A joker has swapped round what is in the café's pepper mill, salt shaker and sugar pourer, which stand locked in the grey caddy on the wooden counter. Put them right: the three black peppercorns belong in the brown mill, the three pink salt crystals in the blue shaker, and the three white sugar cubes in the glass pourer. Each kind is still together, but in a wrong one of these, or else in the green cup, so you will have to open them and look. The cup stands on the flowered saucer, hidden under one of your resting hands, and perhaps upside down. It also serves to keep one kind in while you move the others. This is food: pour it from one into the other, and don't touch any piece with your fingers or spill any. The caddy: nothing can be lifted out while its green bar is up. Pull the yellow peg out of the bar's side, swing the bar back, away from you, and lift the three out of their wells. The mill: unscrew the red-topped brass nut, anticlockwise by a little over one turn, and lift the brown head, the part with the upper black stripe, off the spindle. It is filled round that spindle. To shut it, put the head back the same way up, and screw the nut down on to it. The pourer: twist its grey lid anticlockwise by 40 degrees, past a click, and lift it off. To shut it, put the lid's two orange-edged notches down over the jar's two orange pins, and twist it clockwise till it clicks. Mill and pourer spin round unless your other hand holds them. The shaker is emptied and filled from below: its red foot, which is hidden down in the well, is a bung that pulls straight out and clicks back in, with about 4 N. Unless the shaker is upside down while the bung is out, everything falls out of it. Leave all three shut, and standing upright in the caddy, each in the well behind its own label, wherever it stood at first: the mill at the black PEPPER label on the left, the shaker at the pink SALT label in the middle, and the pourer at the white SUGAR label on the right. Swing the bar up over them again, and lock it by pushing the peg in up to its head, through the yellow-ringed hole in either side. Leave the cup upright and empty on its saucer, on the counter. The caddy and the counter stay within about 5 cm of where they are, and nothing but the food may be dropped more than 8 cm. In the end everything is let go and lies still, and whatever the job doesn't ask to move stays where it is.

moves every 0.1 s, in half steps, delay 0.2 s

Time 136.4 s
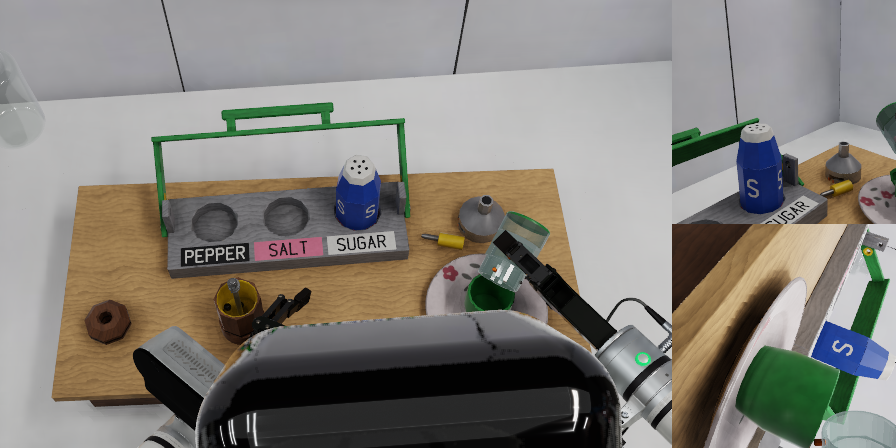C561 R545697354443512581458411483046e601649250 L498696333559531575578500438060e415647238

R491494491525500486490
R489492493527500486490e462520503
R491494491527500486490e463518511
R487496491525500486490
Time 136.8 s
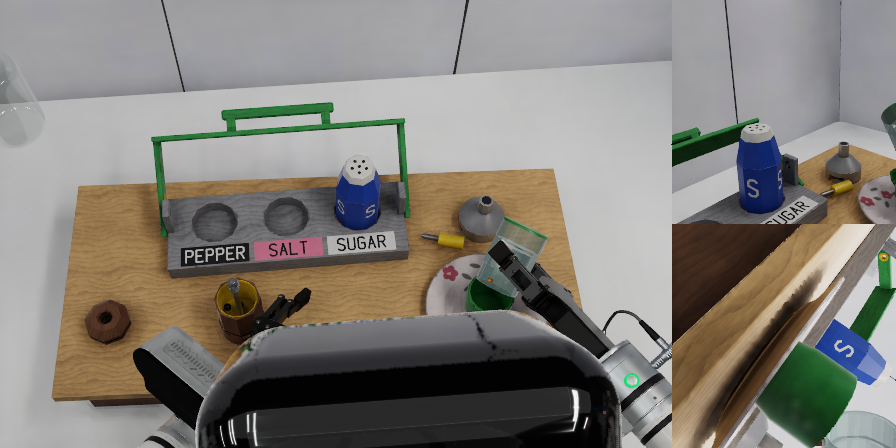C561 R545696352444503583447422467046e595652250 L498696333559531575578500438060e415647238

R490494495515500493490
R494496500
hold
hold
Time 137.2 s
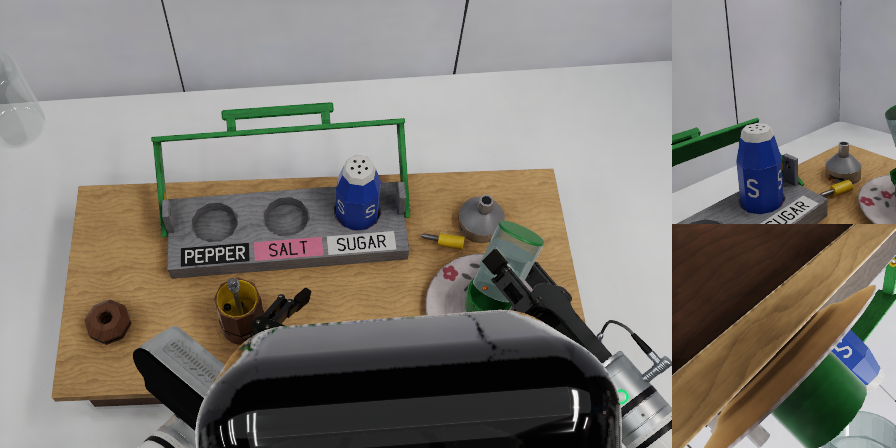C561 R543696350444496583441432457046e590655252 L498696333559531575578500438060e415647238

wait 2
R505488508479500512490
R509478515458500527490
R507476509456500529490
R500486502458500527490
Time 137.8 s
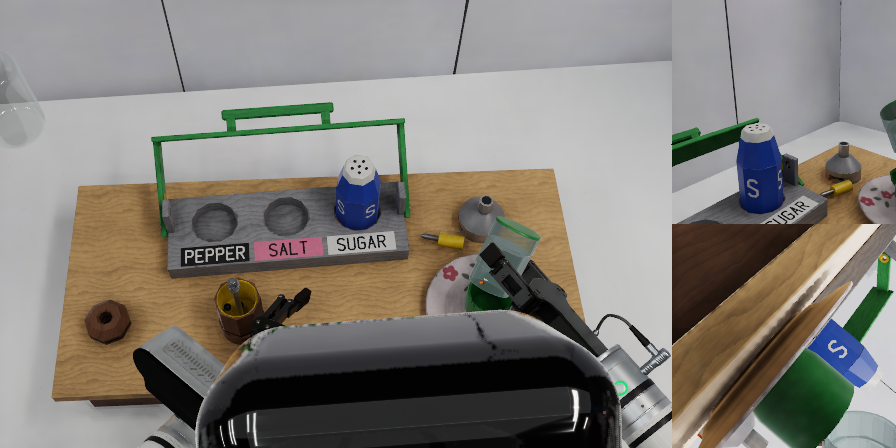C561 R542694352444500583448423465046e592653250 L498696333559531575578500438060e415647238

R463490491450496542490
R437494483441496559490
R427500480432498567490e521490516
R433502485426502570490e520490526
